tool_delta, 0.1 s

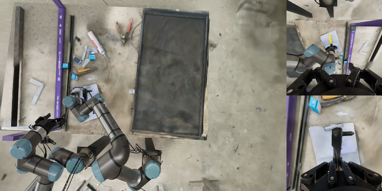R -483 1323 48, 0 100 0, 99 0 11, 19. L -527 970 -38, 2 88 47, -100 -1 6, 88. Camera 1393, 0 100 9, 100 0 0

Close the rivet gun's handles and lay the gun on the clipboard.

R500497500500500500481
